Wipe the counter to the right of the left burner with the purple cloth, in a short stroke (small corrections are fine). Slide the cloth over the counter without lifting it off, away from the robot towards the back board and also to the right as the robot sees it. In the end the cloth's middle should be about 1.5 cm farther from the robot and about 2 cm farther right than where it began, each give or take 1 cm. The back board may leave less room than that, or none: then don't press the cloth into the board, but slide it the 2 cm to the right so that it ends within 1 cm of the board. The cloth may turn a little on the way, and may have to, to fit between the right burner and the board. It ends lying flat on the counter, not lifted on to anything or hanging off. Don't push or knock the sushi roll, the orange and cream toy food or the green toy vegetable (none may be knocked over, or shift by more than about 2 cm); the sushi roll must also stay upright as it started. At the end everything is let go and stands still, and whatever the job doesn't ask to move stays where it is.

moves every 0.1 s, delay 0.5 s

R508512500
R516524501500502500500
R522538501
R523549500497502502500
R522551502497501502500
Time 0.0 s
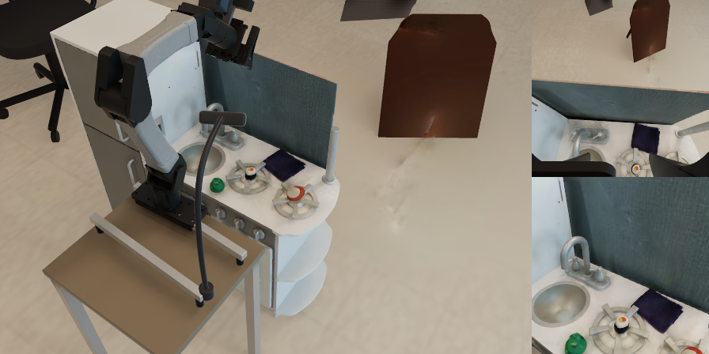C546 R481678531540566564585499447073

R516540505
R516539505
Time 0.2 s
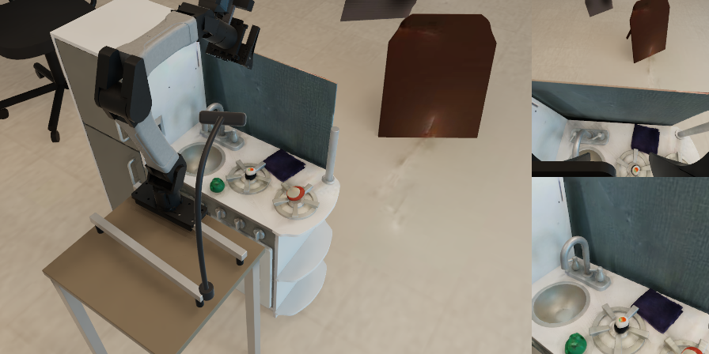C546 R483678531542564565584499446073

R517540505499499501500
R520548504499500502500
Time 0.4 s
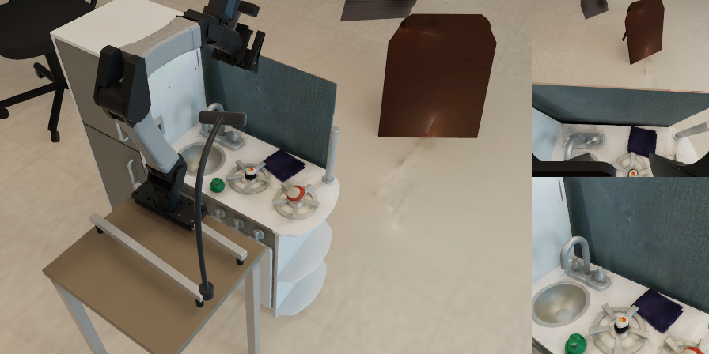C546 R487684530544565563583499444073

R515544502498500503500
R513544502498500503500
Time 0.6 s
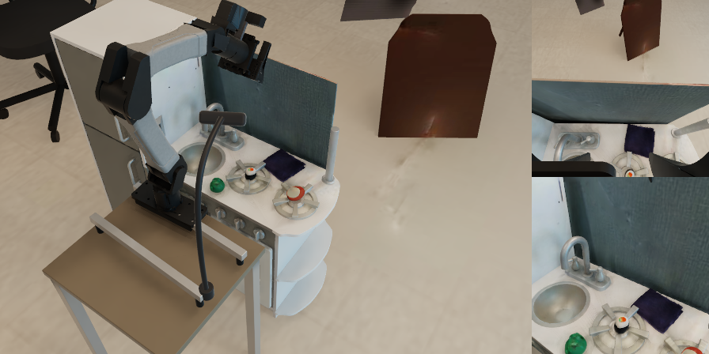C546 R490691530544566561582499442073

R514543503
R517548503499500501500
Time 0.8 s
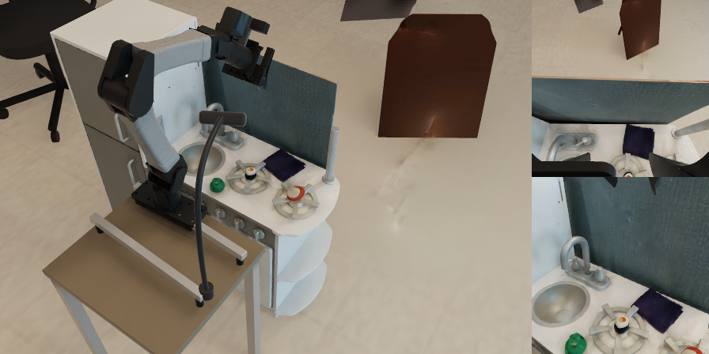C546 R493694531545565562582499442073

R512544500
R511544500498500502500
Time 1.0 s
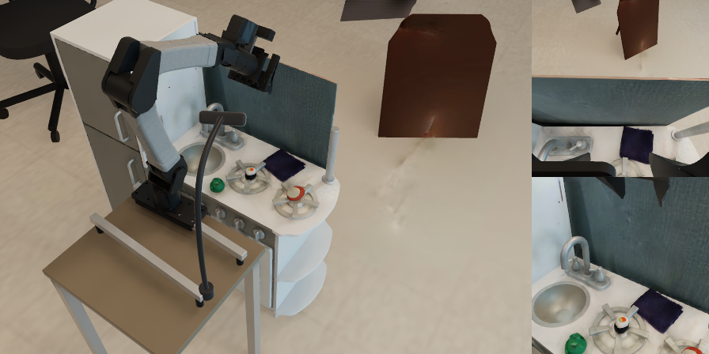C546 R496701530545567560581499441073

R512543501499500501500
R514549501499501501500
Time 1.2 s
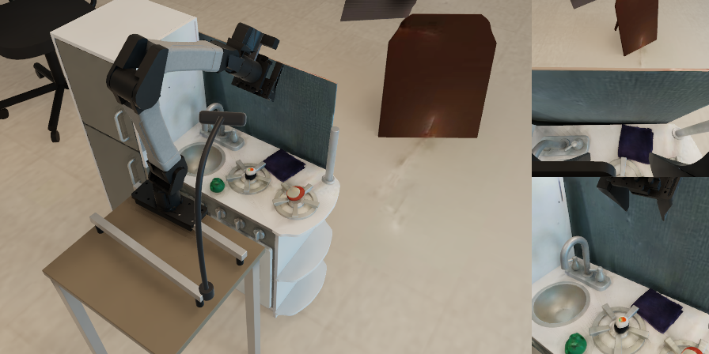C546 R498705531545566560580499441073

R509545498
R507545497499501502500
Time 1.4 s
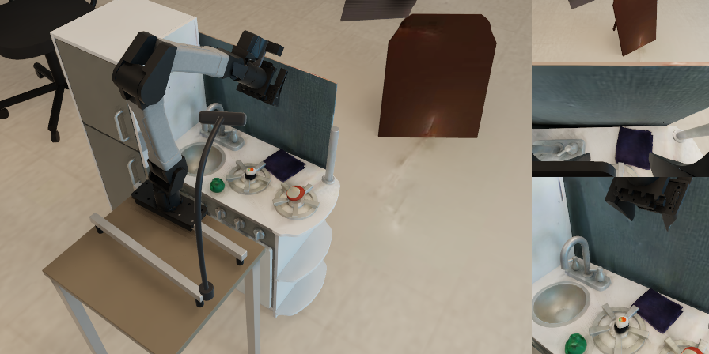C546 R501712531545567558580499440073

R509544499500501501500
R511550499499501502500
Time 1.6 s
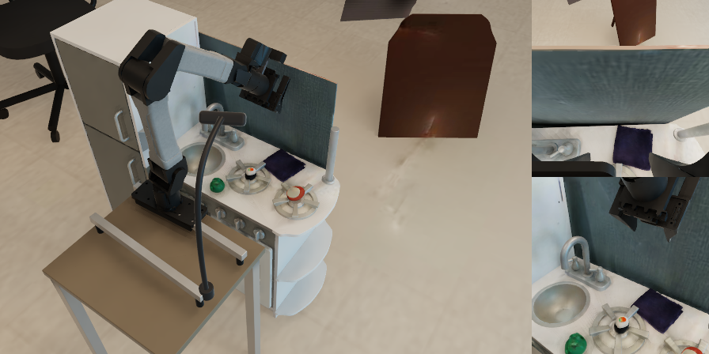C546 R503716532546567559579499439073

R507545497
R505545496499501502500
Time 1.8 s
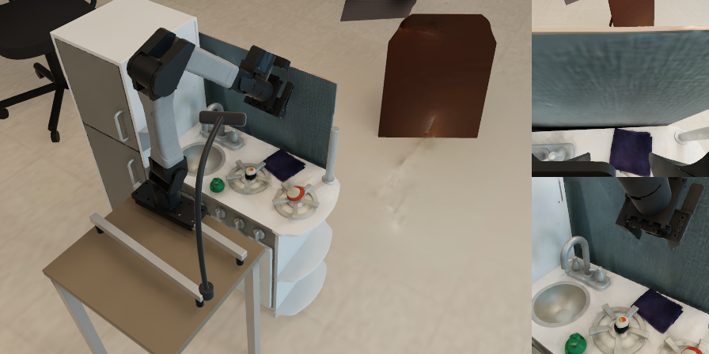C546 R505723532546568557579499438073

R504544497
R505549497499501501500
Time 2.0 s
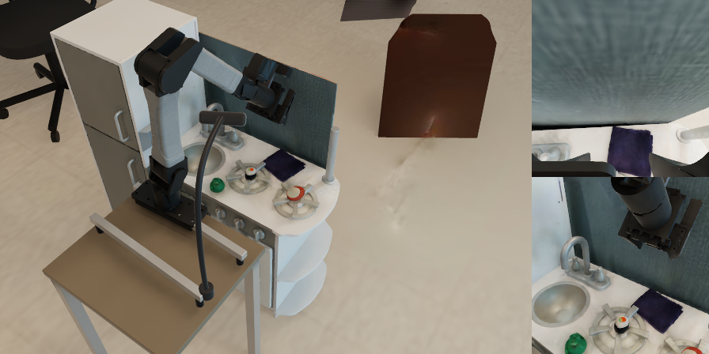C546 R507727532547567557578499437073

R502545495498501503500
R501539495
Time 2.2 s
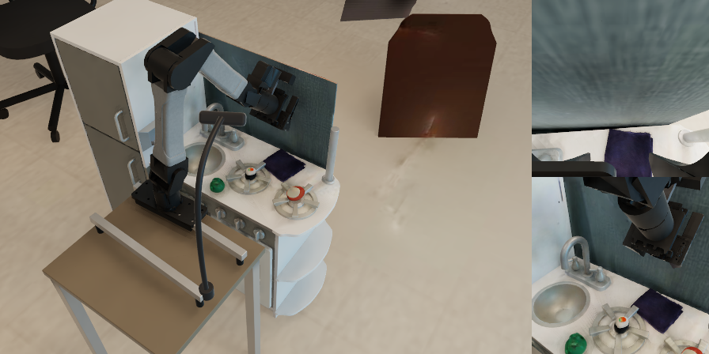C546 R509735532547569555577499436073

R502532496
R502530496500501501500
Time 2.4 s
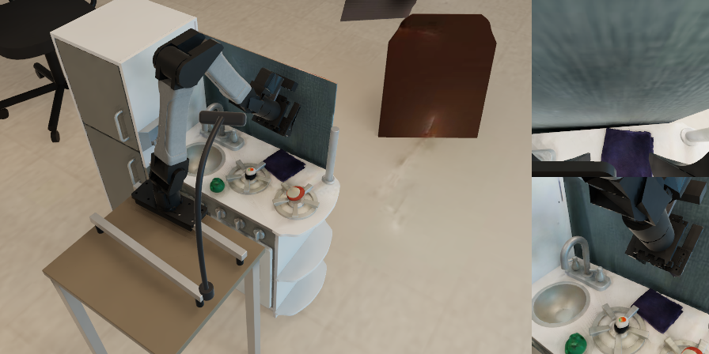C546 R511739533548568556577499436073

R500528496
R499525496
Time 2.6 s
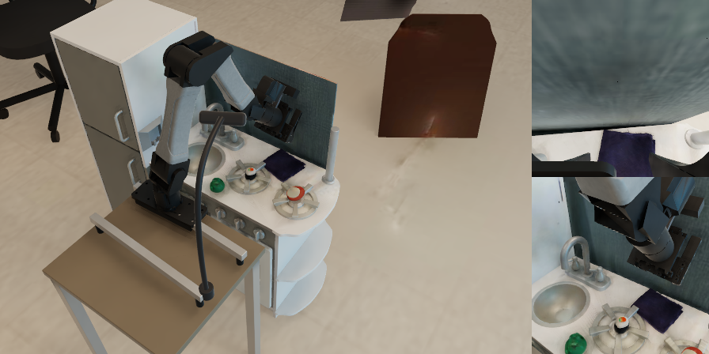C546 R511747532547569555576499435073

R499521496
R499520496499501502500
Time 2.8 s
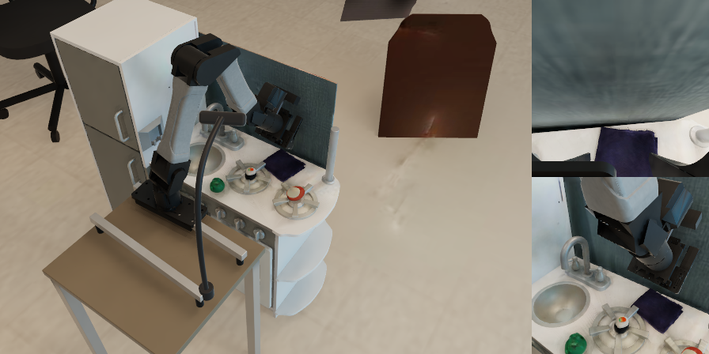C546 R512750532548569554576499435073

R499519496
R498519496
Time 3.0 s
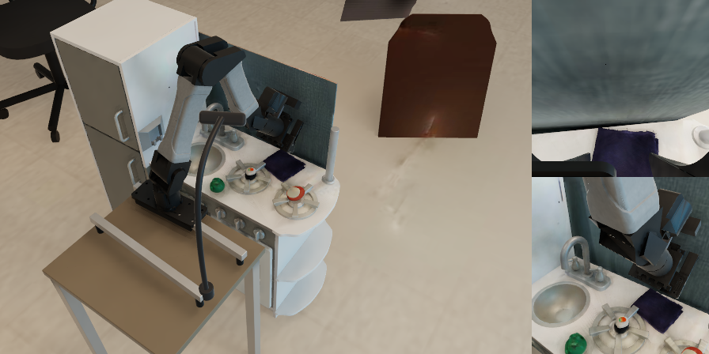C546 R513754532548569554576499435073

R499519496
R499517495
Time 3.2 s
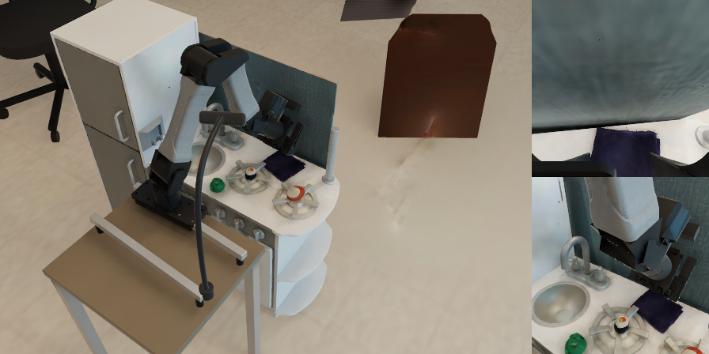C546 R513756532548569554576499435073

R499514495
R498512495
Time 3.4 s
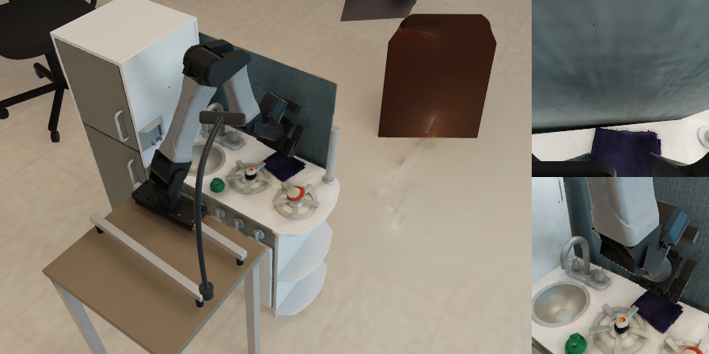C546 R513757532548569554576499434073

R498510495
R497511495
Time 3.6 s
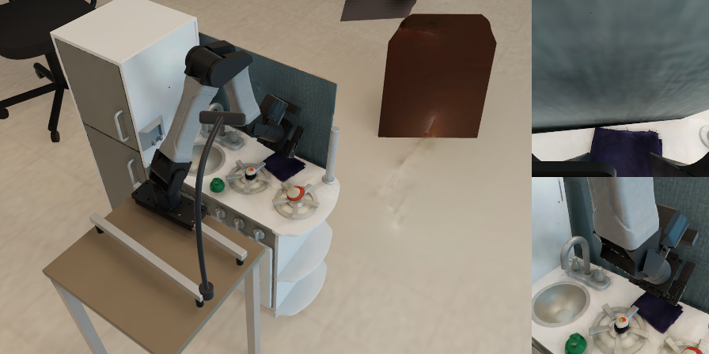C546 R513759532548569554576499434073

R496511495498501502500
R496510495
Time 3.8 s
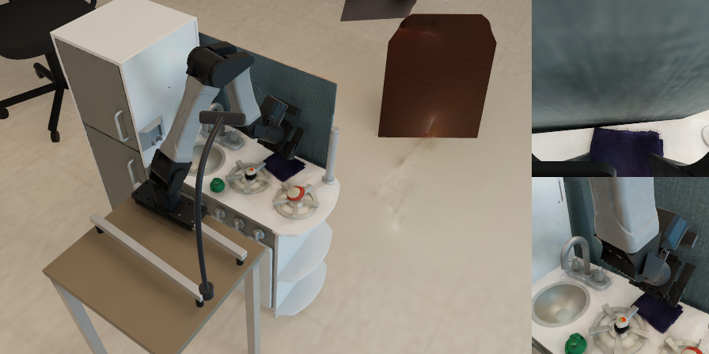C546 R513760532548569554575499434073

R497507496
R498504498
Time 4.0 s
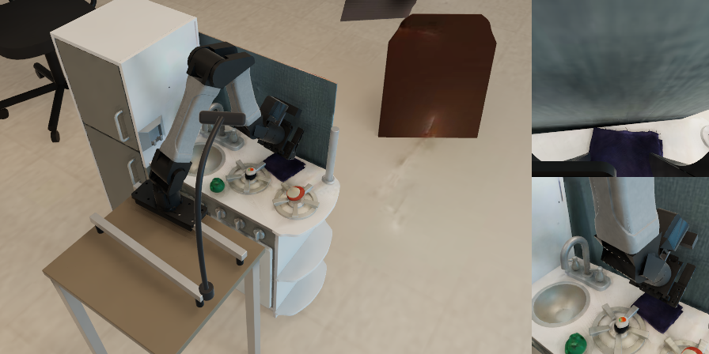C546 R514759533548569554575499434073

R499502498
R499501498
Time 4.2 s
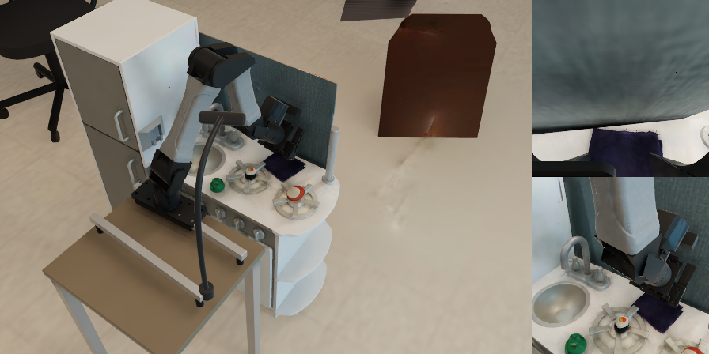C546 R514760532548569554575499434073

hold
hold
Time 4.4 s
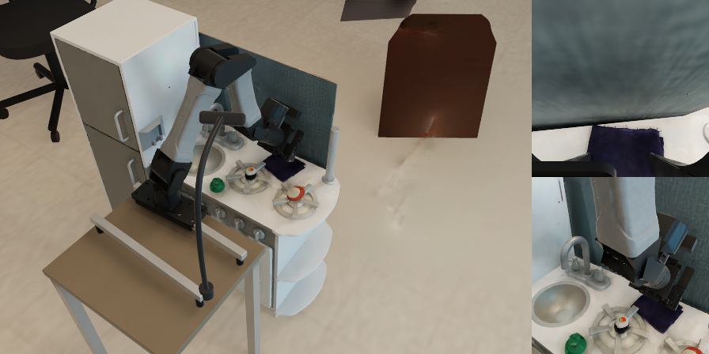C546 R513762532548570553575499434073

hold
hold
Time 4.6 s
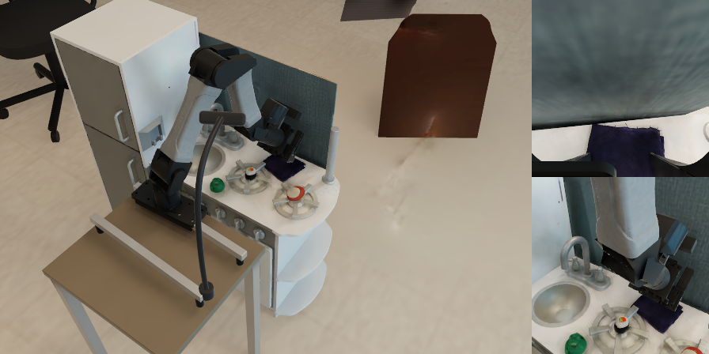C546 R513762532547570553575499434073

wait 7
R500502499
R500504498
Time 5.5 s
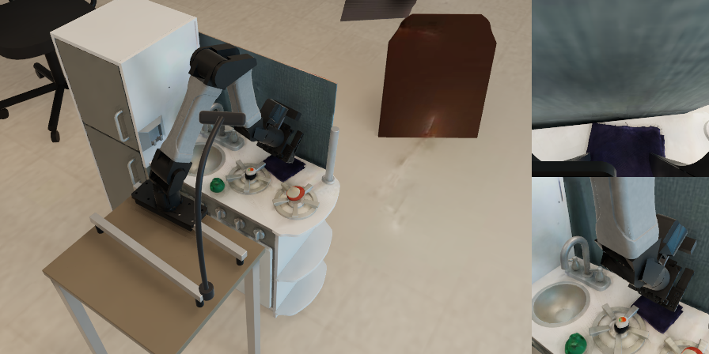C546 R513762531547570553575499434073

R500506496
R501509494
R501510493
R501510494
R499508496
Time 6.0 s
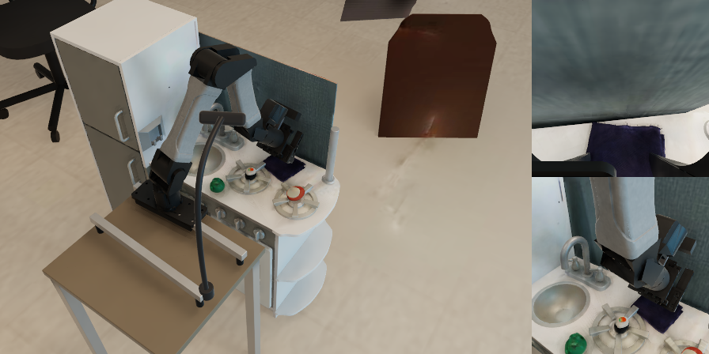C546 R513762531547570553575499434073

R499506498
R498505499
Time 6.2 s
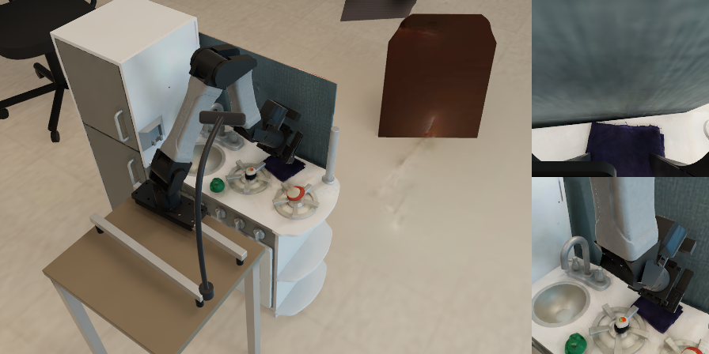C546 R513763530548570553575499433073

R499506499
R499506499
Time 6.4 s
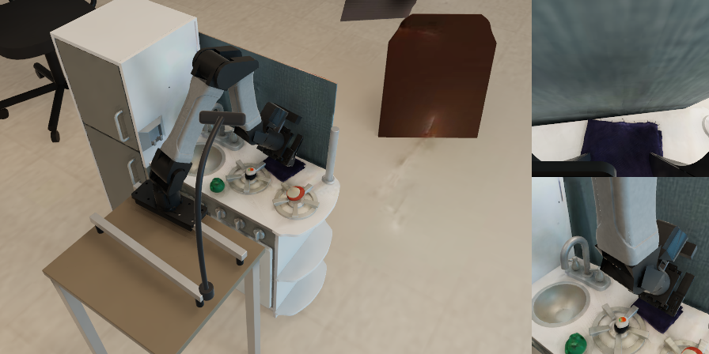C546 R513765529548571552574499433073

R498507499
R498506499
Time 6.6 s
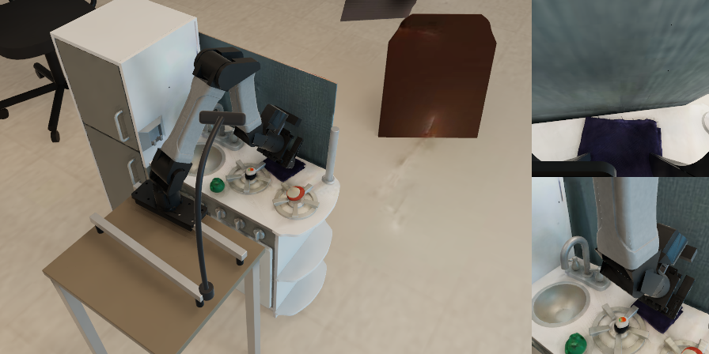C546 R513766528548571552574499433073

R497506499
R496508498
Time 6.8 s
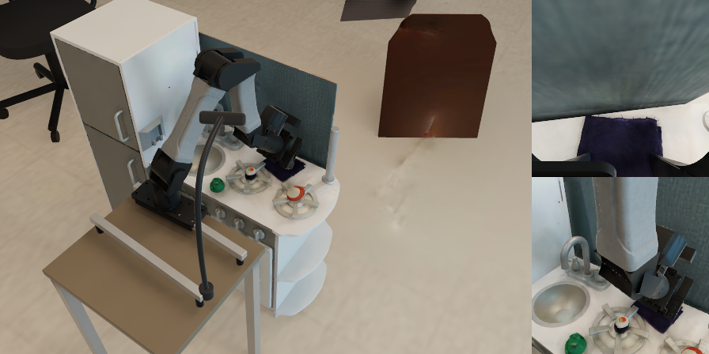C546 R513766528548570552574499433073

R496509497
R495510496
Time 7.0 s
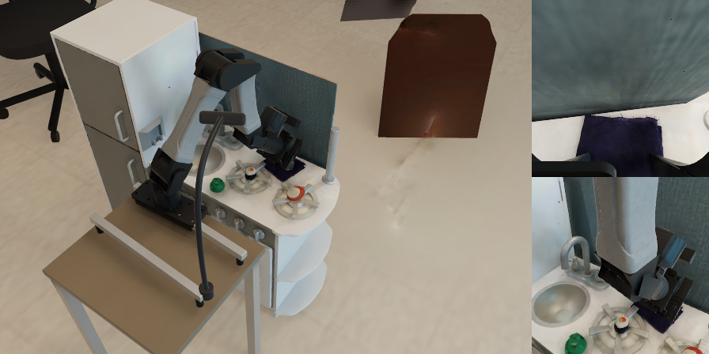C546 R512767528548570552574499432073

R500500500500500500500
R500500500
